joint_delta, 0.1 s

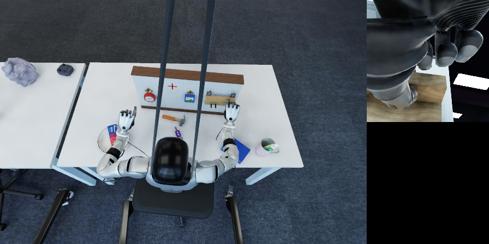R joints -32 -46 43 38 -29 12 -68, 429 -256 210, 93 35 -13, 11 7 99, 10, tips -41 81 126, -38 104 125, -32 75 77, -47 78 73, -57 81 60. L joints 9 62 -18 -5 44 11 65, 311 236 219, 93 -34 -17, 10 -22 97, 33, tips 13 74 132, 10 121 131, 14 81 76, 29 84 75, 42 84 66. Camera -196 -47 1057, 48 3 -88, 9 -100 2

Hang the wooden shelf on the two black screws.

R494497489504504500488490t500500500i500500500 L500500500500500500500503t500500500i500500500
